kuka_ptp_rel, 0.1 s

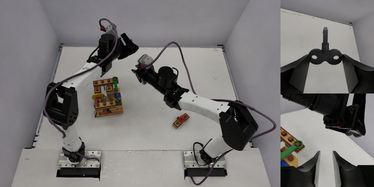R joints 43 88 54 32 -3 -10, 357 35 269, 68 73 -5, 72 -65 23, 24. L joints -21 104 82 5 9 -37, 500 61 250, 82 -47 -32, -16 -74 66, 66. Camera -167 21 965, 49 -1 -87, 0 -100 1

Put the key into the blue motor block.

R: PTP_REL {A1 0.37, A2 -0.74, A3 -1.72, A4 2.68, A5 2.08, A6 0.86}
R: GRIP(24.3)
L: PTP_REL {A1 -0.91, A2 -1.52, A3 -1.60, A4 1.56, A5 0.03, A6 -2.39}
L: GRIP(24.5)
